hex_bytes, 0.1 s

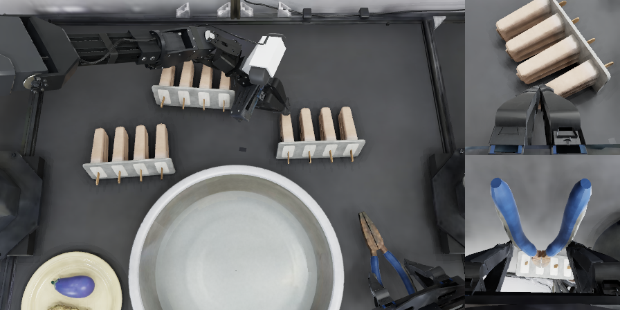R 257 723 21, -19 82 54, -94 0 -34, 59. L 97 742 331, 74 59 -32, -40 0 -92, 0. Camera 795, -1 95 30, 100 1 0

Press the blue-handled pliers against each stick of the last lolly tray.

800800800800800800B4D800800800800800800FFF
